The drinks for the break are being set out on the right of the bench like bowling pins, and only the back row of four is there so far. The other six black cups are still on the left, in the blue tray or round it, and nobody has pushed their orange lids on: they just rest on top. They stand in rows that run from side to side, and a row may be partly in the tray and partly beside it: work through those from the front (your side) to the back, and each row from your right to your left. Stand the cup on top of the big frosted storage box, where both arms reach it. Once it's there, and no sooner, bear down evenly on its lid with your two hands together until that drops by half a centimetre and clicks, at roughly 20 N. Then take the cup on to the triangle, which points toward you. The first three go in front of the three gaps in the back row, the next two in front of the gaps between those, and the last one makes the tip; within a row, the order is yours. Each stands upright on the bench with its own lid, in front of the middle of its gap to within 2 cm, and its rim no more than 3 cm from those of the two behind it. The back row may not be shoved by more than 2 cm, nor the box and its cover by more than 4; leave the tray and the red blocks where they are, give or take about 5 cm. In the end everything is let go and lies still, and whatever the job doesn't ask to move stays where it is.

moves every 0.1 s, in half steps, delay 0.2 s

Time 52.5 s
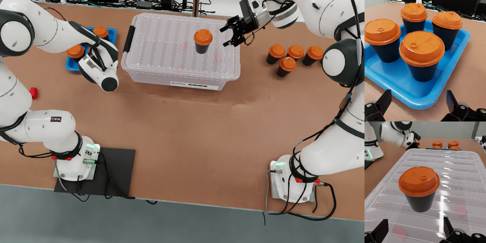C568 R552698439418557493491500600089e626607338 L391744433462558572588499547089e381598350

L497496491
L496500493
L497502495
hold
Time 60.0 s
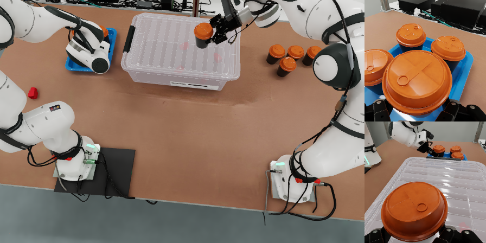C568 R531694437419558492491500600073e620608338 L381735452462558572588499547073e368599352

R568502496500512500490 L502426499
R604500488499518502490 L503384497
R647494476499526504490 L514338494501506504490
R676486465499530504490 L524304489505508506490
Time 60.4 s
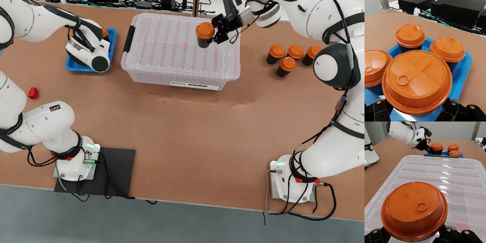C568 R535695439419559495493500600073e621608337 L382734453463559571588499547073e369598349

R691480455499534504490 L552302480508514507490
R693478450501534504490 L576314471508518509490
R690478447500536506490 L608358462508522509490
R685482447500536506490 L632396456505526510490
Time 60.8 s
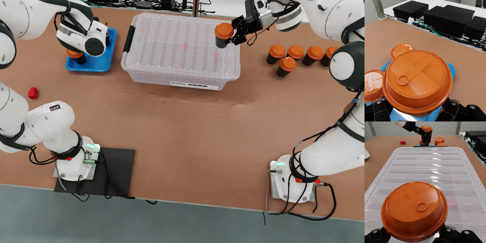C568 R557697440420559504505500600072e627603332 L388714455466561572590497544073e378591334

R680484450500536506490 L652440454504528507490
R678486451503534505490 L663470457500530506490
R675486455503534505490 L668490463501532504490
R674486457503534505490 L669494472501532504490
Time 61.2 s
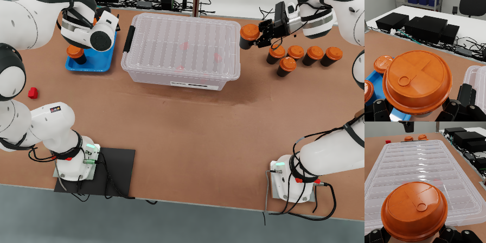C568 R590696436422559519525500597072e635595321 L412694452477558578595498530073e389589317

R672484458503534505490 L673496481501532504490
R672484458503534505490 L679502487499532504490
R670484457502534507490 L684508493498534501490
R670484457503532505490 L687512496496534501490
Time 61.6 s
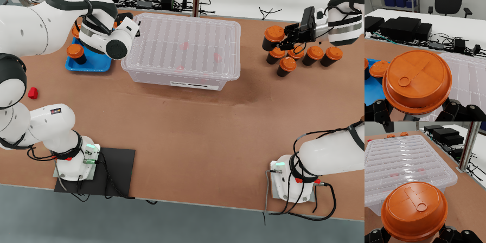C568 R619695434427560533541500591072e641593314 L439693446490556582599499513073e391590317

R668486457503530505490 L689514499496536501490
R665488458503530505490 L692514500496536501490
R658504460503528505490 L696514501496536501490
R653518463503526505490 L699514500496536499490e506560654
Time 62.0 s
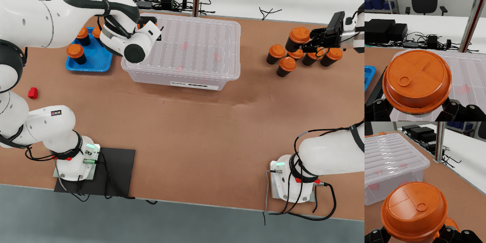C568 R649695431435559547558499581072e646592310 L467692443503556583600500496073e389591329

R637550468501524504490 L701514498496538499490e524570643
R625582479500522506490 L701512498498538499490
R598616494500518506490 L688508500502534501490
R579638507502514507490 L679506502502532501490
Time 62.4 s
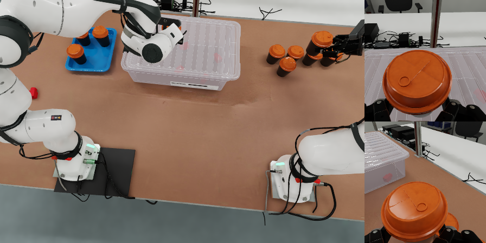C568 R674697426443559557570499572072e650593311 L496693440518558580598499479073e389598348

R554650516501510504490 L649512505502528501490
R535656521501506504490 L625516509502524501490
R516650522503504505490 L584532511504516499490
R503642524503502505490 L555544512504510499490
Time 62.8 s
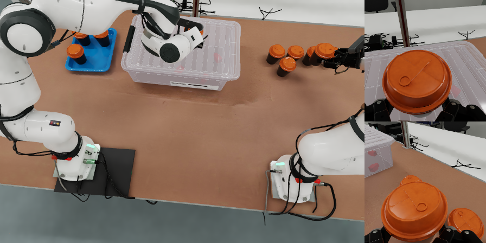C568 R686717425447559561575499566072e655598322 L520696438529559575593499464073e397608362

R497620524505502506490 L533540510506506500490
R492598525505502506490e539562558 L520526508504504499490
R493572523506502506490e535550542 L515508507505502497490
R496556522506502506490 L510506503
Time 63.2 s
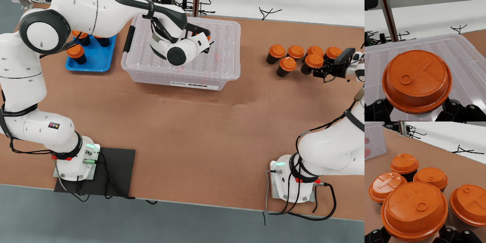C568 R686738427448560560576500565072e658608336 L528704439532560573591500459073e401616368

R503538518505504504490 L508508502
R502528513505504504490 L508506502
R503520509505504504490 L508506502
R502516507505504504490 L508506502
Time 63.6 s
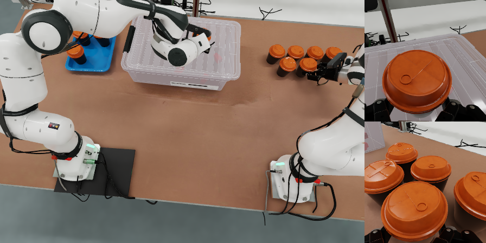C568 R685747429447560560575501566072e661614342 L528704439533559574591501459073e402617368

R503510505505504504490 L508506502
R501508504505504504490 L508506502
R501508504505504504490 L506508500501500496514
R501508504505504504490 L504508499501500496506
